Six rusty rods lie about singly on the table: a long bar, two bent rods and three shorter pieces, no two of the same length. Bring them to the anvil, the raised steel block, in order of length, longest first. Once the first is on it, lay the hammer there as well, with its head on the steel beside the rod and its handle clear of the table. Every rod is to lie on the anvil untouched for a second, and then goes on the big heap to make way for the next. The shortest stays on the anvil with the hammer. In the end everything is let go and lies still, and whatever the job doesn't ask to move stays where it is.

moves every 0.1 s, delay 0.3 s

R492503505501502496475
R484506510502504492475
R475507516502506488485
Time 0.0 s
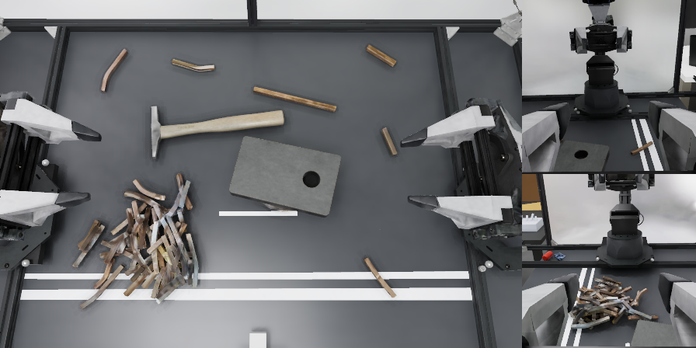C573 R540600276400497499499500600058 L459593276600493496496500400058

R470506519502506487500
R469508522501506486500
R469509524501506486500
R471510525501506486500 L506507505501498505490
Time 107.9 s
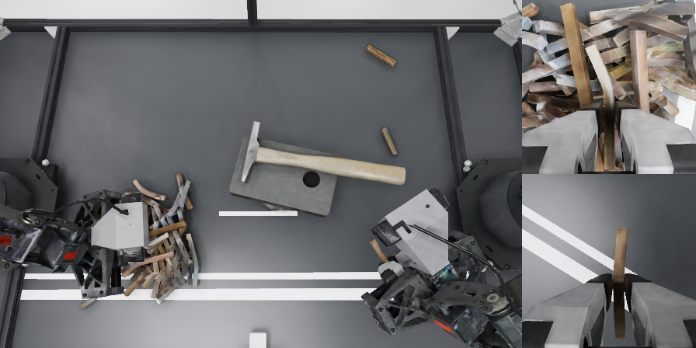C573 R546645255483594530584499554008 L452664263534594505513500401007

L500500500
L499500501
L499499501
hold
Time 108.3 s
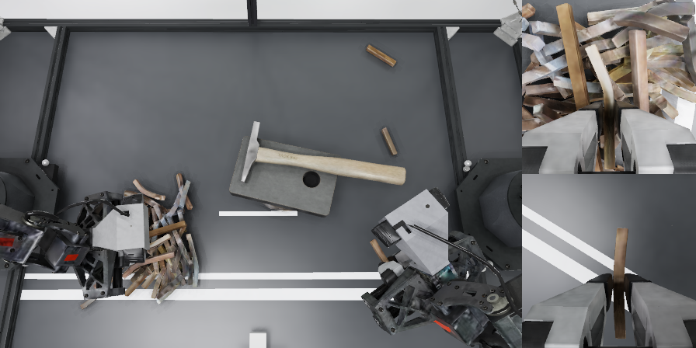C573 R546645255483594530584499554008 L452664263534594505513500401008

R492499506500495500493 L500499500499499500514
R486500513500491500493 L500499501499499500513
R476500522500487500493 L500499501500499500510
R471500527500484500493
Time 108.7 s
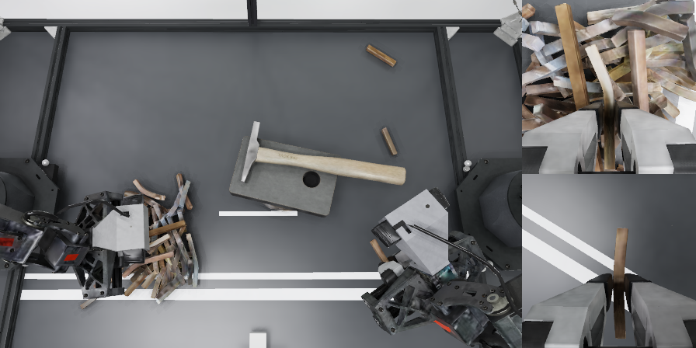C573 R545645255482594529583498556008 L452664263534594504513500401009

R468500529500483501493 L500494502
R468501529499483501493 L501487502
R467500528499483501493 L501479501
R465499527499483501493 L503473499
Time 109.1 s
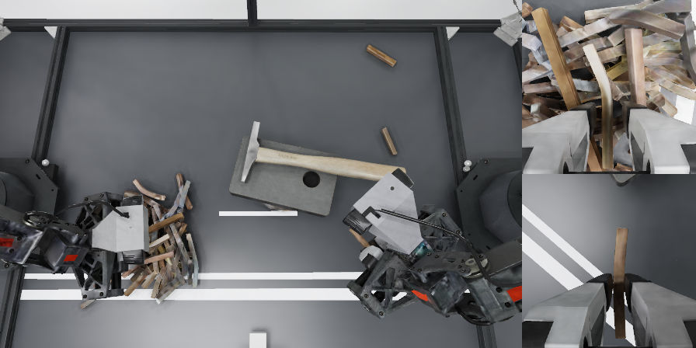C573 R537645263477594525570497572008 L451664262534594504512500401019

R464498527499483501493 L505470499498499498500
R464497527498482502493 L505469498
R464499527498483502493 L505479499
R465500525498484502493 L505488499
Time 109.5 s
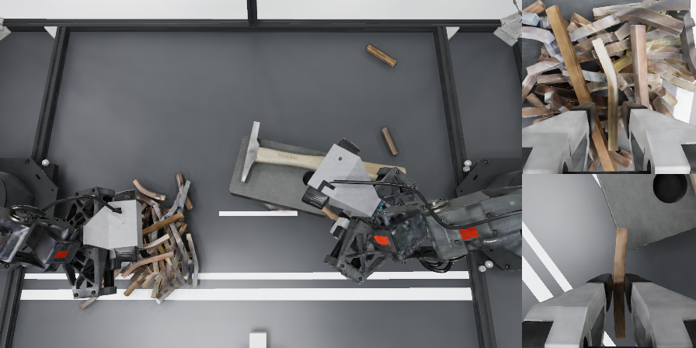C573 R527647273474594519550496586008 L450657263532594505513501401019

R474499517499490502493 L505494499
R479503513499493502493 L506495499
R481505510499494503493 L506495499
R482506510498494503493 L506494498
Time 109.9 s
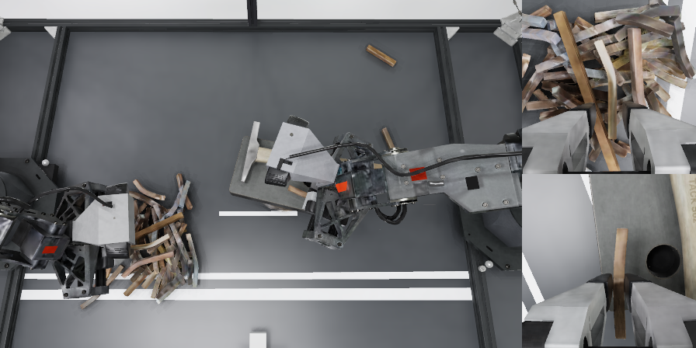C573 R517648282471595513532497595008 L450653263533594505513500401019

R486502508498497503493 L504496499
R490503505 L502498499
R492504502 L502499499
R493505501
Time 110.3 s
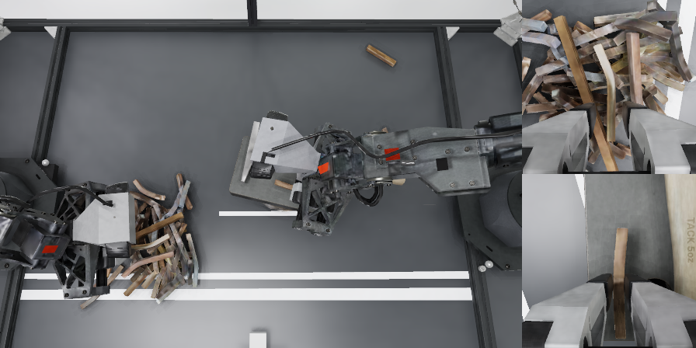C573 R514651284470595510525498597008 L451652263534594504514499401019

R495504501
R497505501
R498507501
R499507501
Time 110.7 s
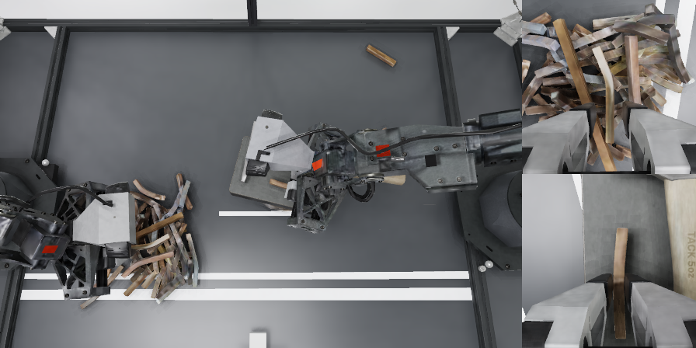C573 R512653285468594509524499597008 L452651263534594504514499401019

R500506501
R500506502
R499503502
R500503502
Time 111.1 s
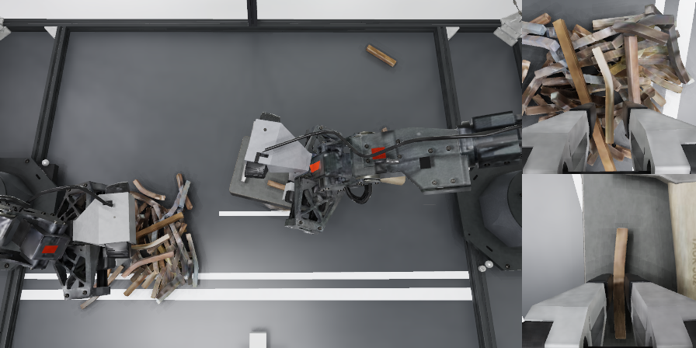C573 R511655284468594509524499597008 L452651263534594504514499401019

R500501502
hold
hold
hold
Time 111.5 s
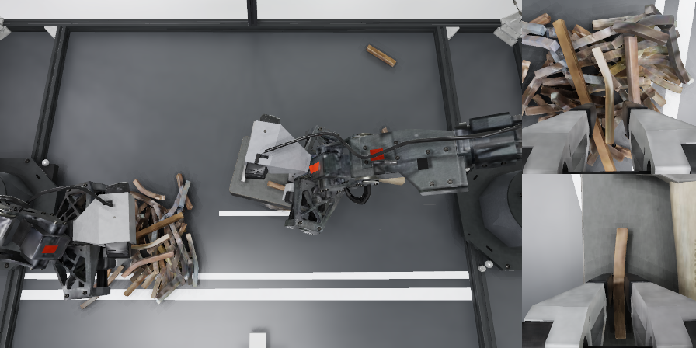C573 R511656285468594509524499597008 L452651263534594504514499401019

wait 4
R500500499500500500521
R501500500500500500521
R501500499500500500516
hold
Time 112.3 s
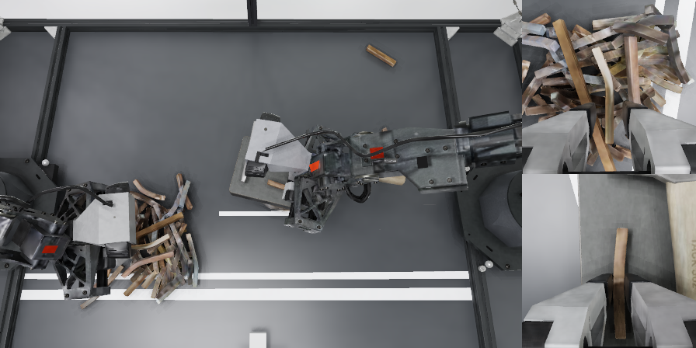C573 R511656285467594509525499597011 L452651263534594504514499401019

hold
hold
hold
L508498503500502500513
